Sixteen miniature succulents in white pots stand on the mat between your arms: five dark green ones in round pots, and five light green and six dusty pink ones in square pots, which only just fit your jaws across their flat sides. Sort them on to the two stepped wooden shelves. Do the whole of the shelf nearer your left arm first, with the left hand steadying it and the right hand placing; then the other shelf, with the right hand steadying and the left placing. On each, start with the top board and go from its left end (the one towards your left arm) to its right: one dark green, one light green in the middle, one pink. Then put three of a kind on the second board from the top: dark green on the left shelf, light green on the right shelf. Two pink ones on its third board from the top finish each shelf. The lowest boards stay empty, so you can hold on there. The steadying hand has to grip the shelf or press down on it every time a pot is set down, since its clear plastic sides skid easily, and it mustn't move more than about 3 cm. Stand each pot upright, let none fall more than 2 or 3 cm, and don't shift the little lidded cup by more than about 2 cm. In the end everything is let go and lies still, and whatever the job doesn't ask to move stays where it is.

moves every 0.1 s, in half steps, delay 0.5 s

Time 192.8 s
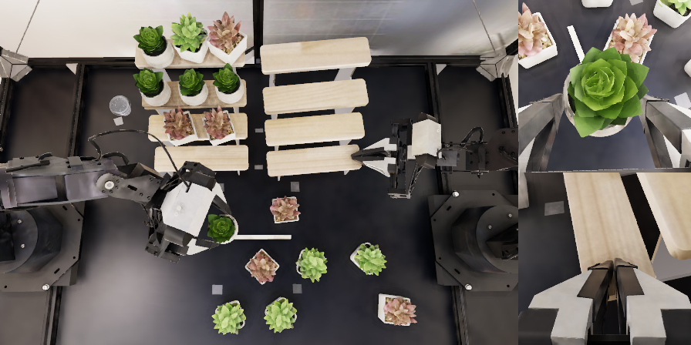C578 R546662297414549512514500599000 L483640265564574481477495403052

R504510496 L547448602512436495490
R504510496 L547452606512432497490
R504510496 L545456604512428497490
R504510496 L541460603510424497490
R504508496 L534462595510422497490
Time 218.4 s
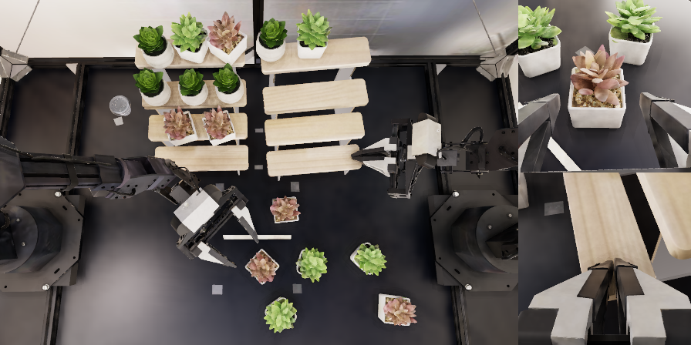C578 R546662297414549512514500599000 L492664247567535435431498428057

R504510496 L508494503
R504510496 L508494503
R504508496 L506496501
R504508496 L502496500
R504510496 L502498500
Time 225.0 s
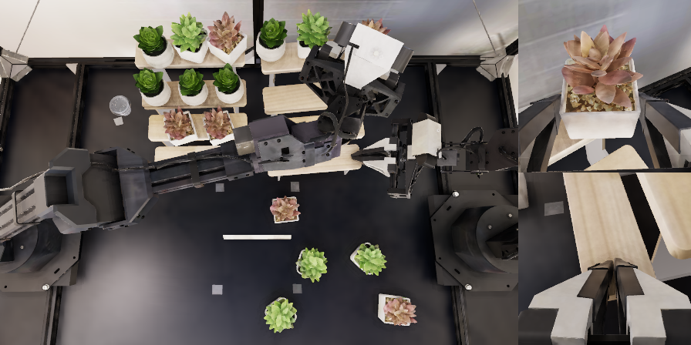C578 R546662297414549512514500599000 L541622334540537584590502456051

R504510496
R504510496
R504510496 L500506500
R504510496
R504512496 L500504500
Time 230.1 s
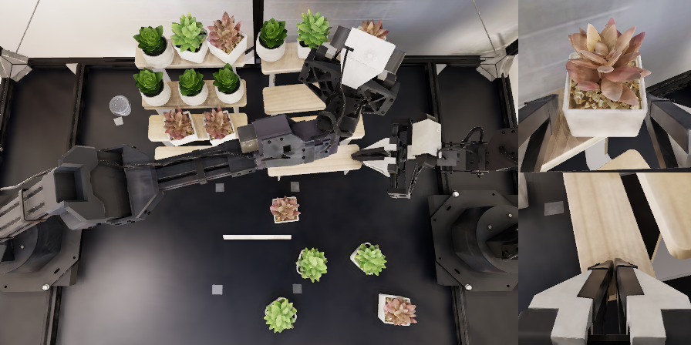C578 R546662297414549512514500599000 L541626336540536585590501457057

R504508496 L480476407473538512500
R504508496 L476504384466556521500
R504508496 L472520370464566525500
R504510496 L468532362468572525500
R504510496 L463536359472574523500
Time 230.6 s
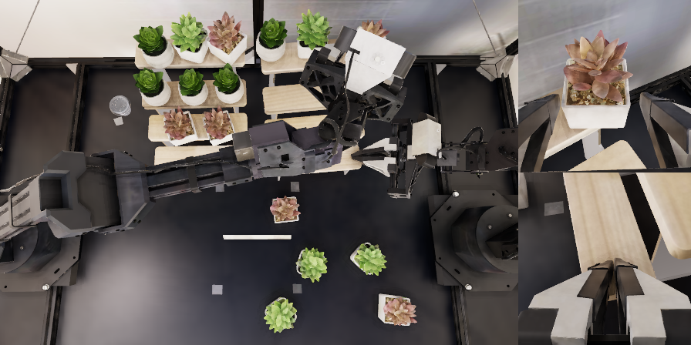C578 R546662297414549512514500599000 L539620329542540582589502454057

R504510496 L459540355478576520500
R504510496 L453546356481576518500
R504512496 L451548354487578513500
R504512496 L451550352489578511500
R504512496 L449550352491576507500
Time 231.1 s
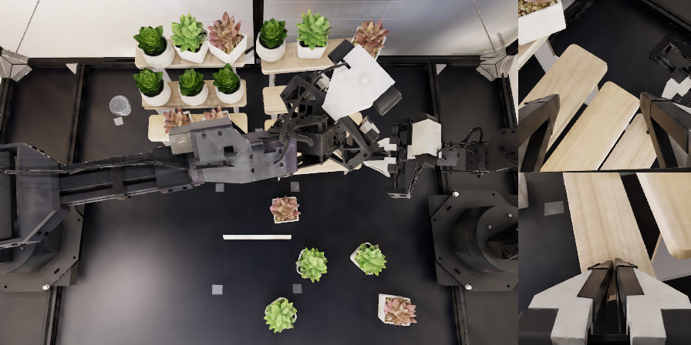C578 R546662297414549512514500599000 L533626303561566544555504417057

R504510496 L447552354490574505500
R504510496 L443554356492572501500
R504510496 L443554358492572499500
R504510496 L439556359490572497500
R504508496 L437556359488572495500
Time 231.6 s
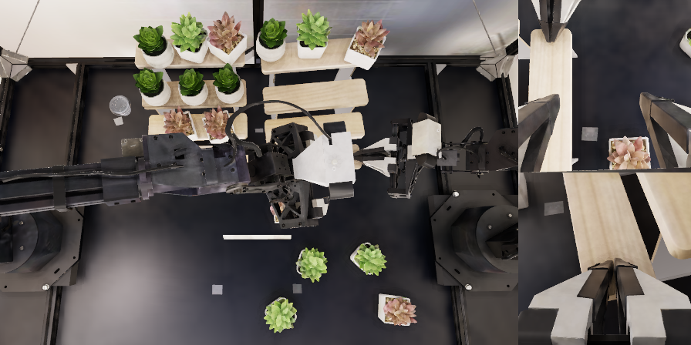C578 R546662297414549512514500599000 L522638274563577499494504400057

R504510496 L441552373484562495500
R504508496 L446554388484554497500
R504510496 L456550415484540501500
R504510496 L466542435486528503500
R504510496 L479528464490514505500
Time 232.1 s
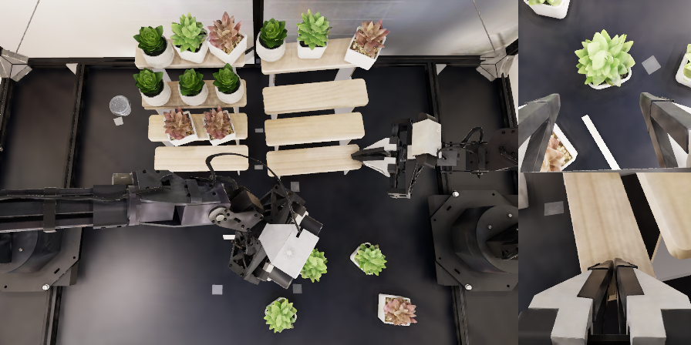C578 R546662297414549512514500599000 L510649245553576462438504422057

R504510496 L488520479492504505500
R504510496 L491516489494500505500
R504510496 L493516491496498504500
R504512496 L493516493496498504500
R504512496 L493516493496498504500
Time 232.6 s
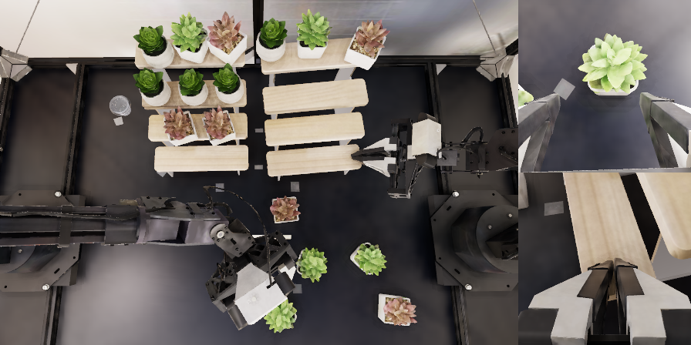C578 R546662297414549512514500599000 L503656228541571443417503444057

R504512496 L495512492
R504510496 L497506494
R504512496 L500504498
R504510496
R504510496
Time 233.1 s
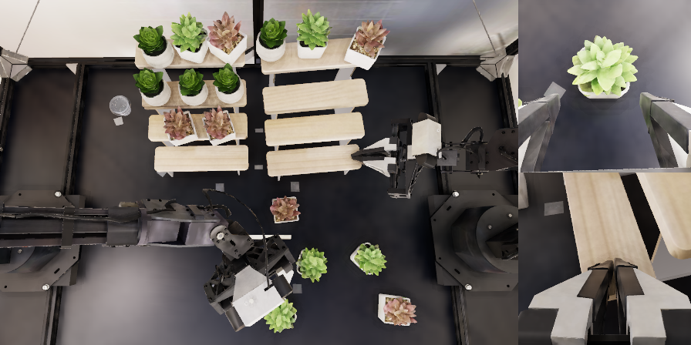C578 R546662297414549512514500599000 L502657228540571442417501444057

R504510496
R504508496
R504508496 L507520493
R504508496 L515540485
R504510496 L518548478
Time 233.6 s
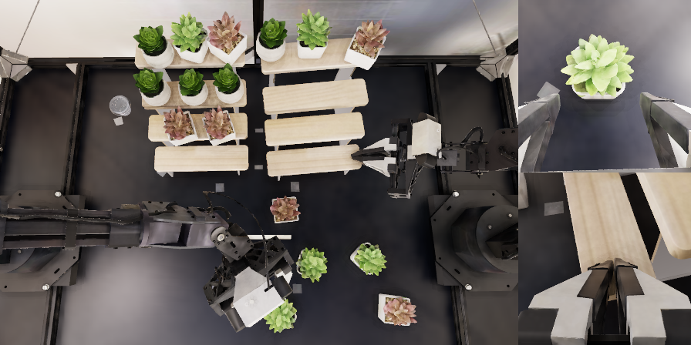C578 R546662297414549512514500599000 L501658227540571441417500444057

R504510496 L518540476
R504510496 L515520485
R504512496 L511504493
R504512496 L510492497
R504512496 L508490499
R504510496 L508492499
R503510494 L508492499
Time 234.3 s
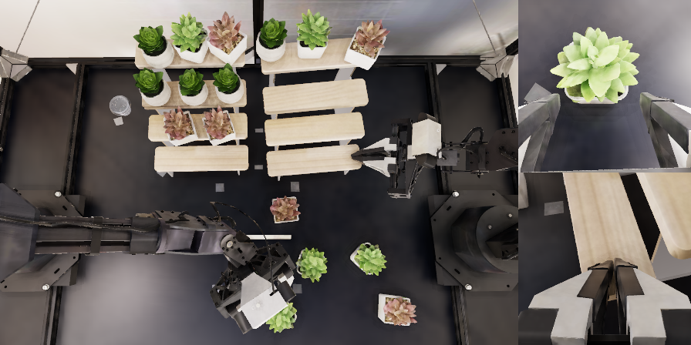C578 R546662297414549512514500599000 L503668224539571442417499444057

R504510496 L506492499
R504510496
R504510496
R504510496
R504508496 L505516492500502500500
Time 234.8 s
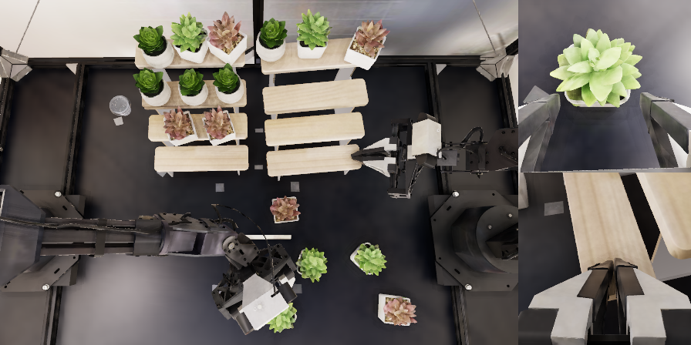C578 R546662297414549512514500599000 L504667224539571442417500444057

R504508496 L511534483
R504510496 L512544481
R504510496 L510542481
R504510496 L507526491
R504512496 L504512496
R504512496
R504512496
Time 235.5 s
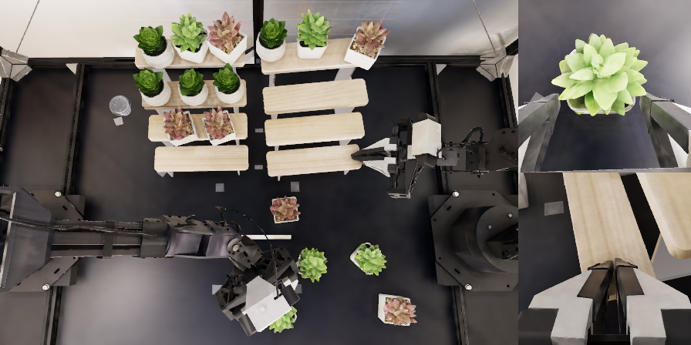C578 R546662297414549512514500599000 L505671222539571441417500445057

R504510496
R503510494
R504510496
R504510496
R504508496 L498500500498502500472
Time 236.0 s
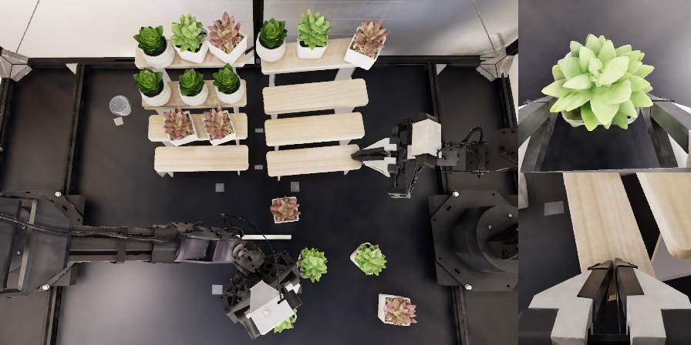C578 R546662297414549512514500599000 L506674220539571441417500444057

R504510496 L498500500500502500472
R504508496 L500500500500500500481
R504510496 L500500502500500500481
R504510496 L500500502500500500481
R504510496 L500474502
R504510496 L500450502
R504510496 L505422514500492500490
R504510496 L514398523500486496490
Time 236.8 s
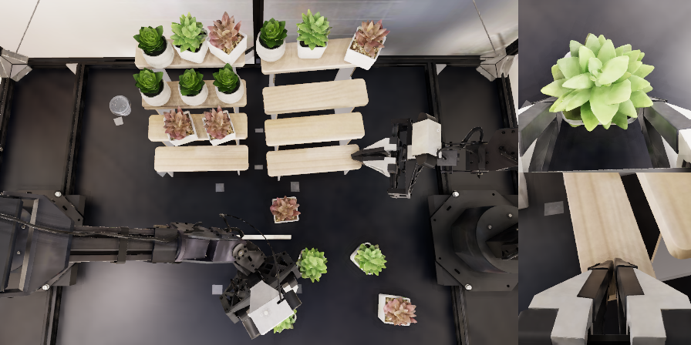C578 R546662297414549512514500599000 L506674220539571441416500445049

R504510496 L527394558499466494490
R504512496 L538394591501446494490
R504512496 L547396622502432496490
R504512496 L546402636502426496490
R504510496 L546410640502426496490
R504510496 L548410640503426494490
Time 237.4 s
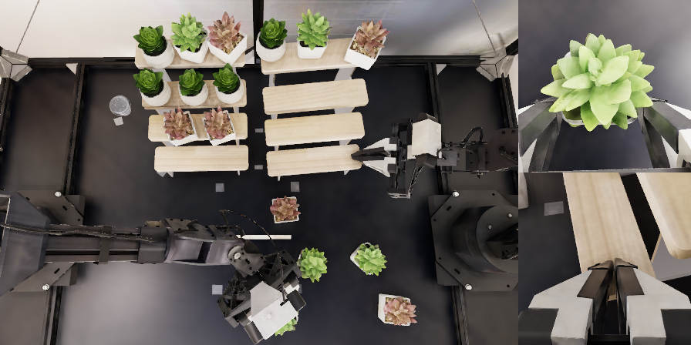C578 R546662297414549512514500599000 L507663223542572444421498438049

R504508496 L549420642505428492490
R504508496 L549430644507430491490
R504508496 L549434648507432491490
R504510496 L549436650509432493490
R504512496 L548450652510428497490
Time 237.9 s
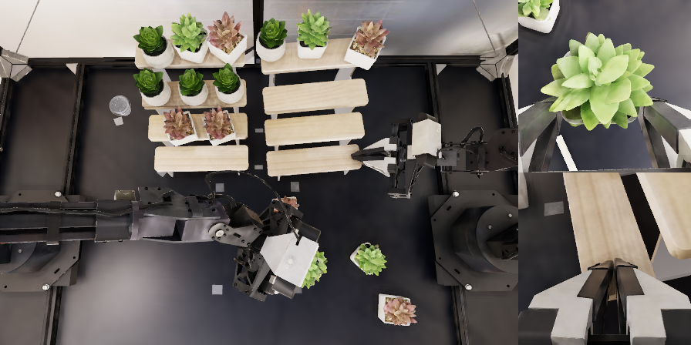C578 R546662297414549512514500599000 L516646250563573474467496406049

R504510496 L546456655510426499490
R504510496 L546464653510424499490
R504512496 L543472651508422499490
R504512496 L534484636508430499490
R504512496 L527488620508438497490
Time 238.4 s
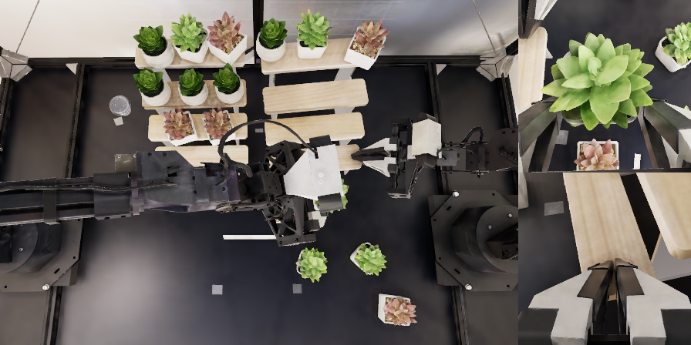C578 R546662297414549512514500599000 L525635279567573513523496403049

R504512496 L516488591508452497490
R504510496 L510486567506464497490
R504510496 L506482542506480495490
R504508496 L502480524506492495490
R504508496 L501478516506498495490
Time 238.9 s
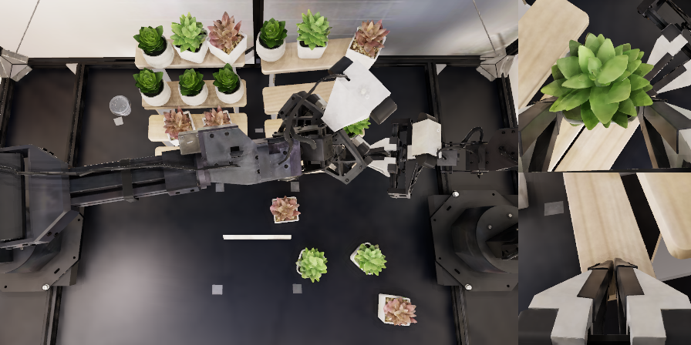C578 R546662297414549512514500599000 L534634307548573548571499430049

R504510496 L501478512506498495490
R504510496 L499476514506498495490
R504510496 L499478512
R504510496 L501480508
R504510496 L501484506
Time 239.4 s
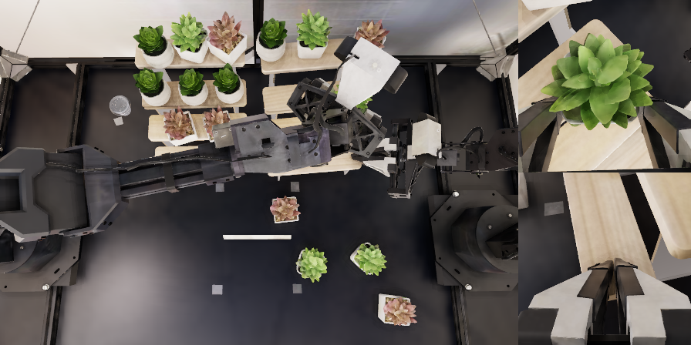C578 R546662297414549512514500599000 L535635314540573555581500441049

R504510496 L500488504
R504512496 L500490502
R504512496 L500488500
R504512496 L500490500
R504512496 L500490500
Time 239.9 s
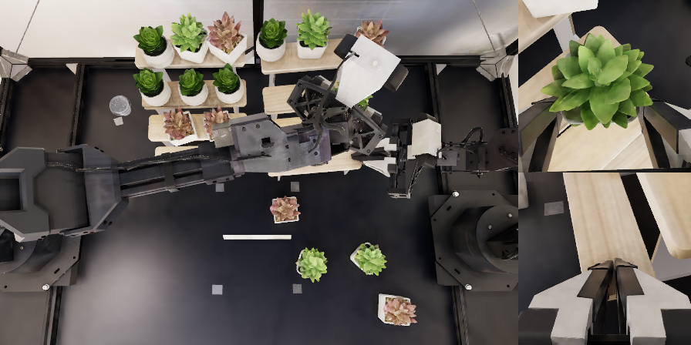C578 R546662297414549512514500599000 L535634315540572557581501441049

R504510496 L498492500
R504510496 L498496500
R504510496 L500494500
R504510496
R504510496
R504510496
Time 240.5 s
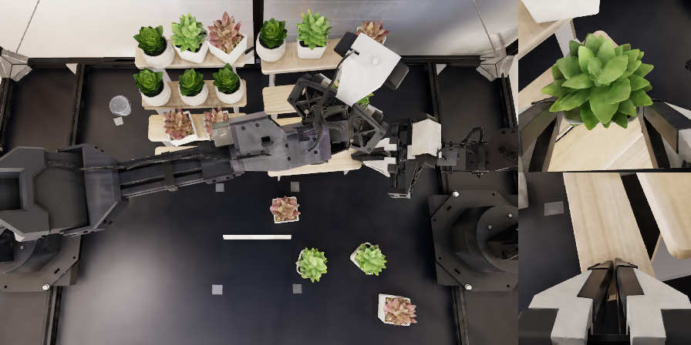C578 R546662297414549512514500599000 L535634316541571557581500441049

R504510496 L502504504
R504508496 L507506509
R504508496 L510512519
R504508496 L514532523
R504510496 L512550521
R504510496 L509554515499500506490
R504510496 L509550507
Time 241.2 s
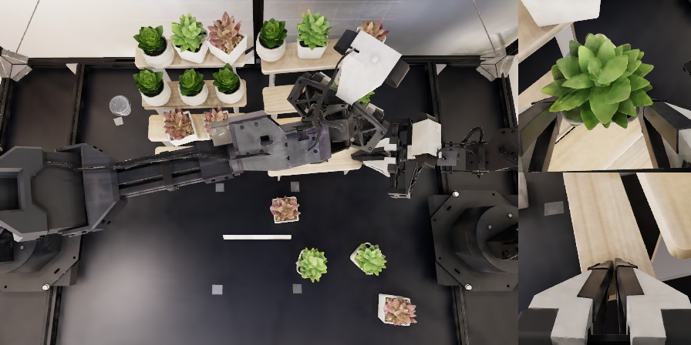C578 R546662297414549512514500599000 L536631316542570557581499442049

R504510496 L508546501
R504512496 L506538497
R504512496 L504534498
R504512496 L502534498
R504512496 L502534498
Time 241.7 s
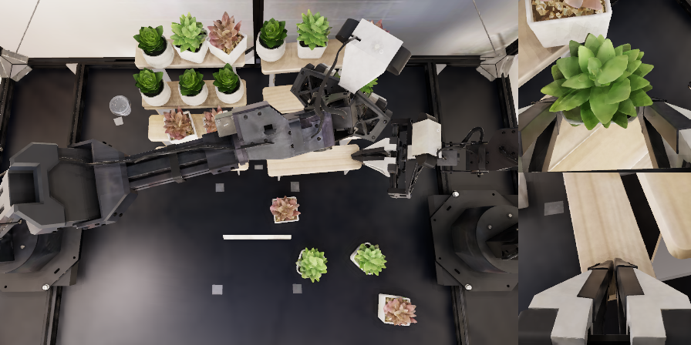C578 R546662297414550512514500599000 L537634320542570558582499443049

R504510496 L502534498
R504510496 L502534498
R504510496 L502528498
R504508496 L502516498
R504510496 L500508498
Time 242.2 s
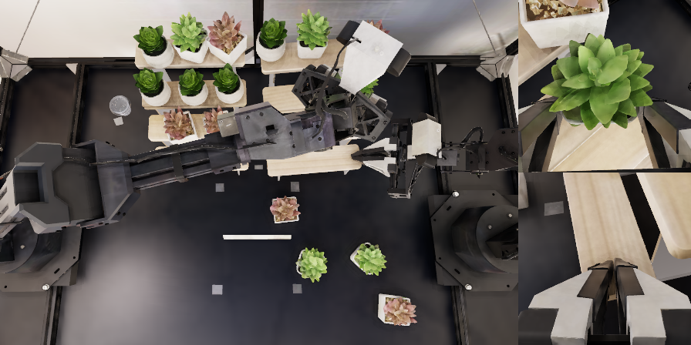C578 R546662297414549512514500599000 L538634320542570558581498442049

R504510496
R504510496
R504510496
R504510496 L500502500500500500514
R504510496 L500502500500500500510
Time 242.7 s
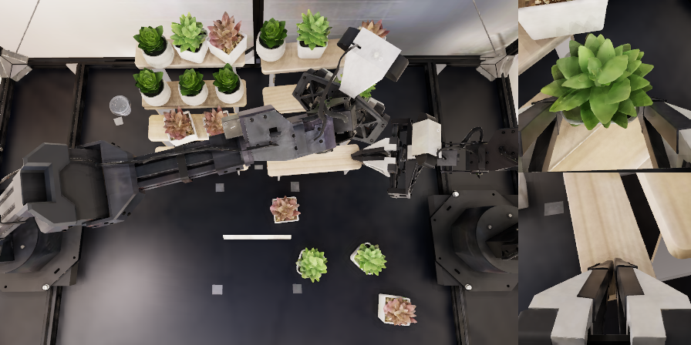C578 R546662297414549512514500599000 L538638320541571557581500442049

R504510496 L500502500500500500508
R504510496
R504510496
R504510496
R504510496 L499490494
R504512496 L501480490
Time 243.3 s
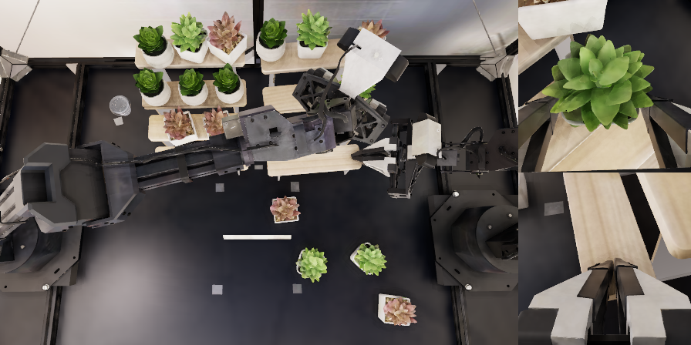C578 R546662297414549512514500599000 L538638320541571557581500442057

R504512496 L499466486
R504510496 L498454478
R504510496 L494442474
R504510496 L491426471
R504510496 L488436455498500496500
R504510496 L485458439494496501500
R504510496 L481494403490490503500
R504510496 L481518373486486505500
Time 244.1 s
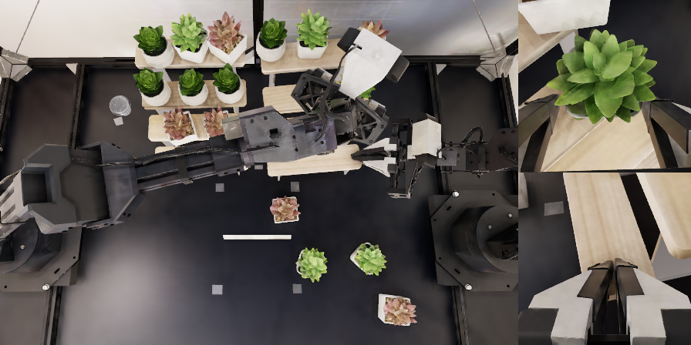C578 R546662297414549512514500599000 L537637319538572557582502443057

R504510496 L479530353486484505500
R504510496 L479532347486484505500
R504510496 L475530352486484505500
R504510496 L471530358488484505500
R504508496 L470538360488486505500
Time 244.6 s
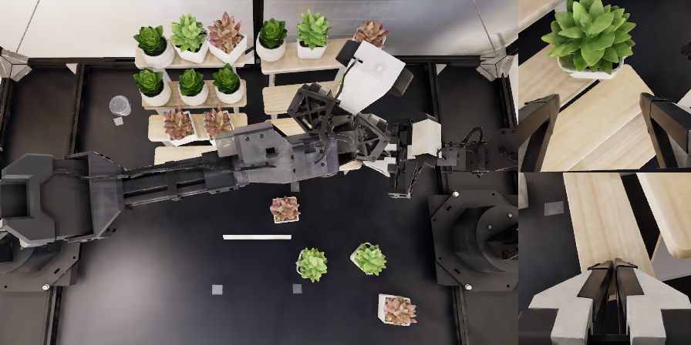C578 R546662297414549512514500599000 L533635305533576556586501448057

R504508496 L470542360488486505500
R504510496 L467548358490488505500
R504510496 L465556358491488507500
R504510496 L467554374493490507500
R504510496 L468548388493492507500
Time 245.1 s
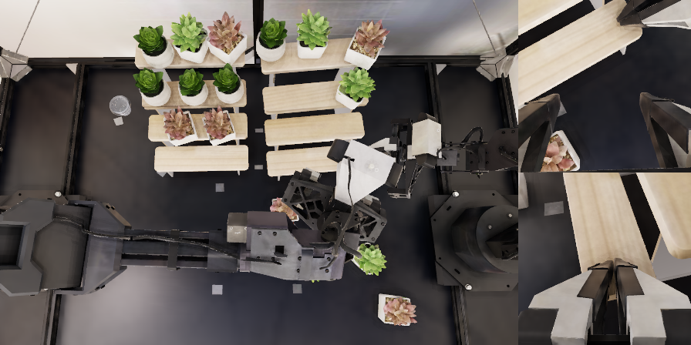C578 R546662297414549512514500599000 L528644273523582552591500460057

R504512496 L477532418494494505500
R504512496 L483522439496494502500
R504512496 L491510467
R504512496 L497504486
R504510496
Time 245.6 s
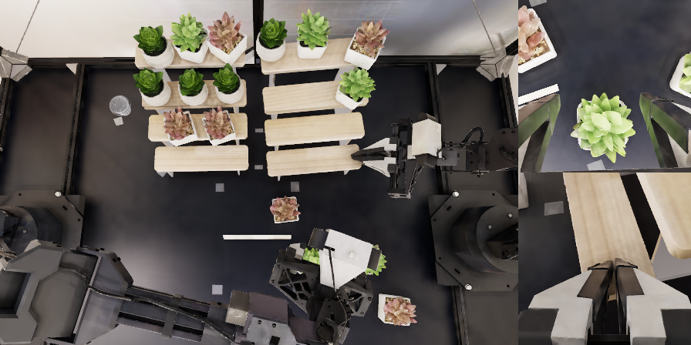C578 R546662297414549512514500599000 L522654245516586548595500467057

R504510496 L500498496
R504508496 L500498496
R504508496 L500498496
R504508496
R504510496 L500498496
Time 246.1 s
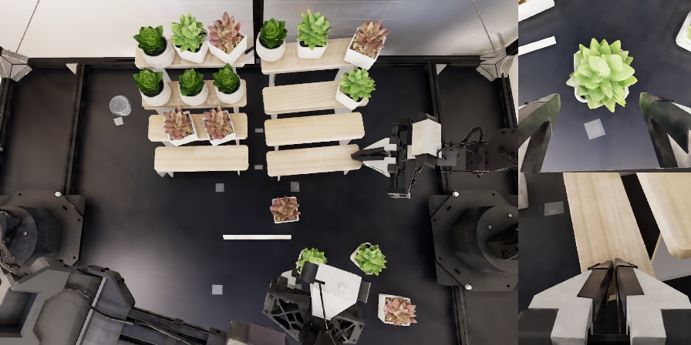C578 R546662297414549512514500599000 L519657238514587547595501470057

R504510496
R504510496
R504512496
R504512496
R504512496
R504510496
R504510496
R504510496 L502524504
R504510496 L503548506
R504510496 L503562510
R504510496 L499562512
R504510496 L499542512
R504508496 L497524510
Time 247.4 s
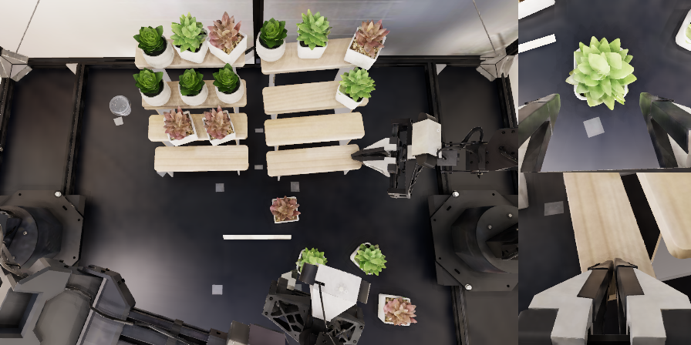C578 R546662297414549512514500599000 L520657237515587547595500470057

R504508496 L495512512
R504508496 L495508512
R504510496 L497508510
R504512496 L497506510
R504510496 L499506510
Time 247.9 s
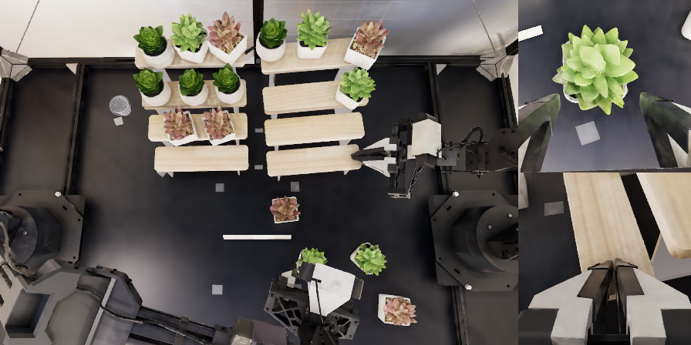C578 R546662297414549512514500599000 L520666237515587546595499469057

R504510496 L499504508
R504510496 L498504504
R504512496
R504512496
R504512496
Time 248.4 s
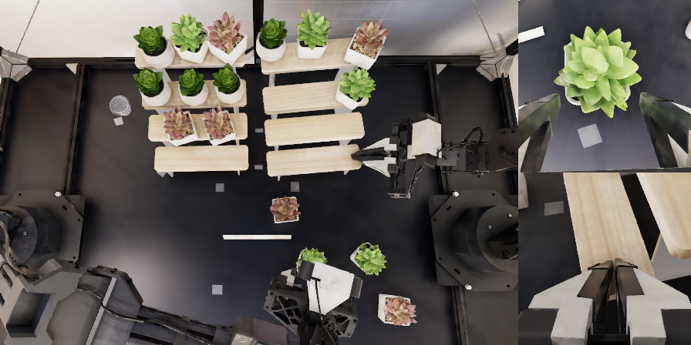C578 R546662297414549512514500599000 L520666238515587547595500470057

R504510496
R504510496 L502516504
R504508496 L505534510
R504508496 L503544512
R504508496 L503540510
R504510496 L502526504
R504510496 L500512502
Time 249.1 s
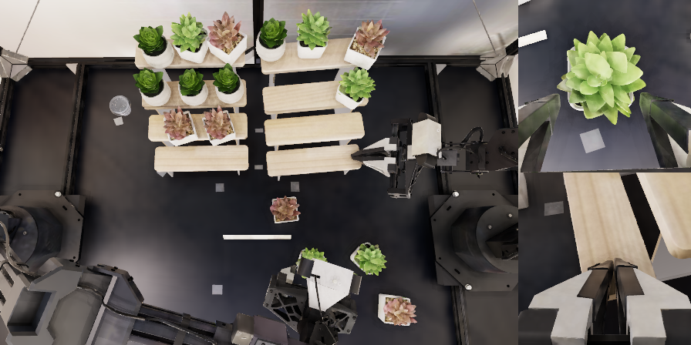C578 R546662297414549512514500599000 L520667238514587547595501470057

R504510496
R504512496
R504512496
R504512496
R504512496
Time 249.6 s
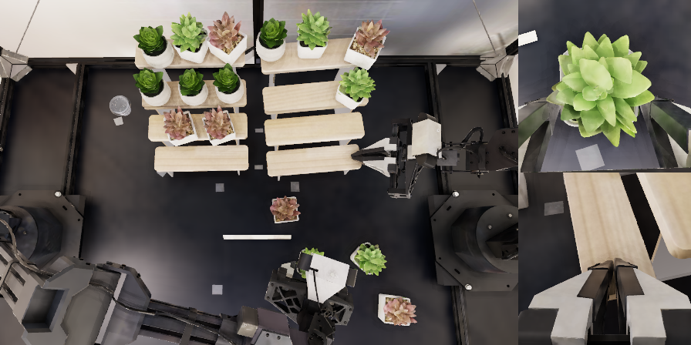C578 R546662297414549512514500599000 L520675240514587547595501470057

R504510496
R504510496 L500498500500500500472
R504508496 L500498500500500500472
R504508496 L502498500500500498482
R504510496 L502498500500500498482
R504510496 L500498500500500500482
R504510496 L500470498
R504510496 L500444498
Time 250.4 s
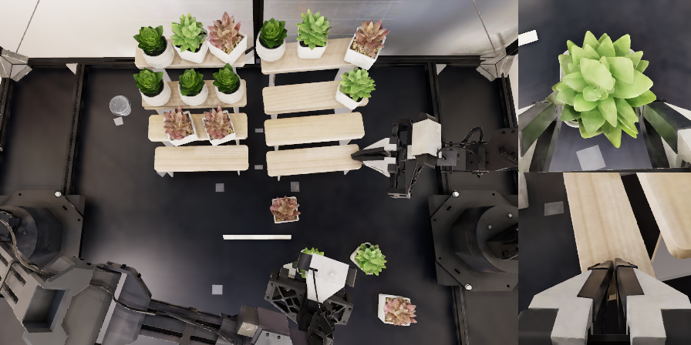C578 R546662297414549512514500599000 L520675240514587547595501470048

R504510496 L501412510498502498490
R504510496 L508384521497504494490
R504510496 L509372557497508492490
R504512496 L508374590497510494490
R504512496 L504386618499512494490
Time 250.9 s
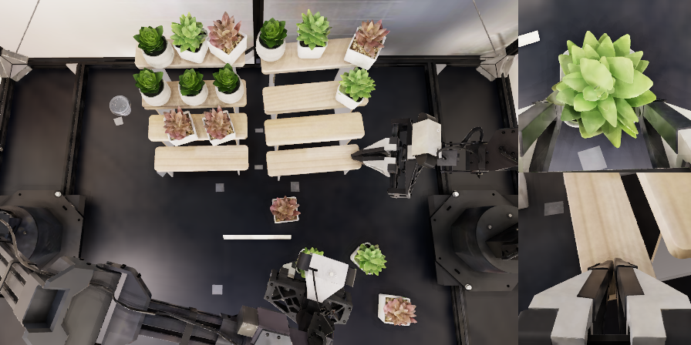C578 R546662297414549512514500599000 L519674241512587548596503471048

R504512496 L500398635500512496490
R504512496 L498410639500514496490
R504510496 L498414637500516496490
R504510496 L498420637500516496490
R504508496 L498422639499516494490
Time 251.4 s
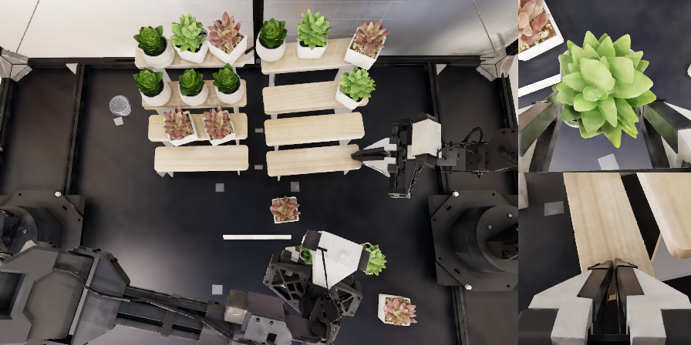C578 R546662297414549512514500599000 L520653254515587546593503464048

R504508496 L500440643499516494490
R504508496 L503452646499516492490
R504510496 L506468632499516492490
R504510496 L506476618501514492490
R504510496 L510488585501510492490
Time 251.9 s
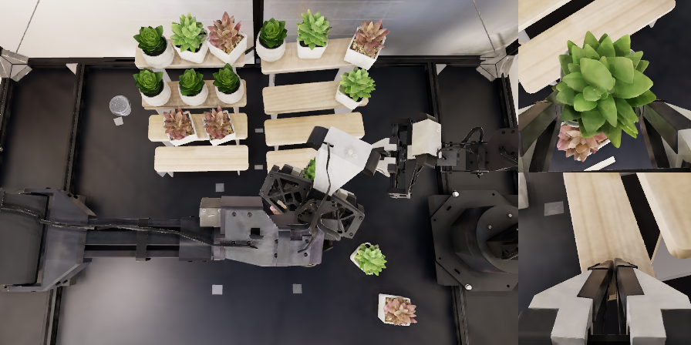C578 R546662297414549512514500599000 L519640285519588544588504454048

R504510496 L513500557499510494490
R504510496 L514500525500508496490
R504512496 L515496507500504496490
R504512496 L514492497
R504512496 L514492495
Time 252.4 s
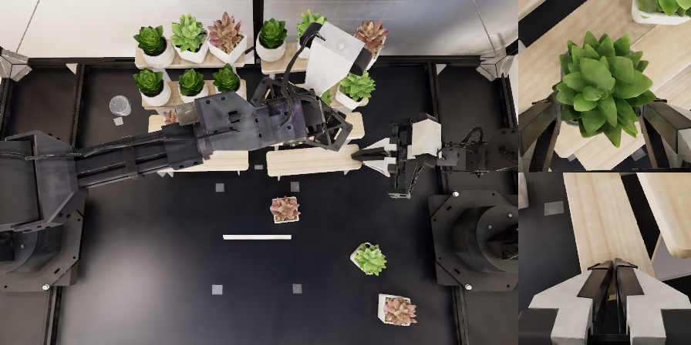C578 R546662297414549512514500599000 L517635315525588541584502446048

R504510496 L512492495
R504510496 L512492495
R504510496 L510494495
R504510496 L507496493
R504508496 L505500493
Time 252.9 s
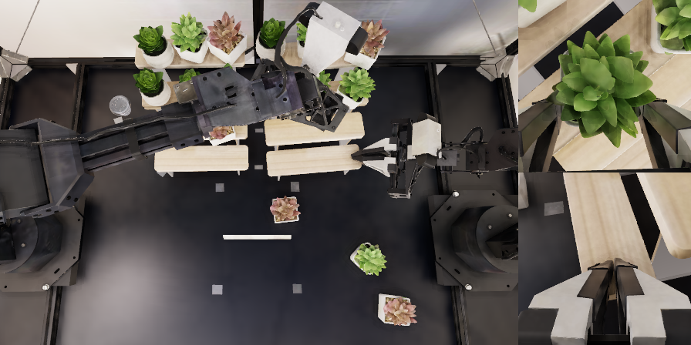C578 R546662297414549512514500599000 L518636318526588540583501444048

R504508496 L504498496
R504510496
R504510496
R504510496
R504510496
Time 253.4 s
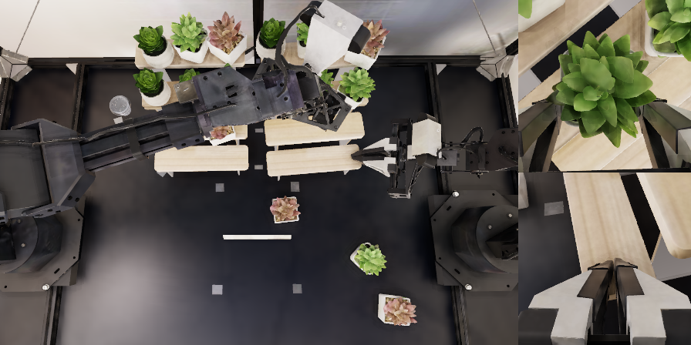C578 R546662297414549512514500599000 L519635318528587540583500444048

R504510496 L504502504
R504512496 L507506505
R504512496 L507514509
R504512496 L507518511
R504510496 L503518510
R504510496 L501514508
R504510496 L499508508
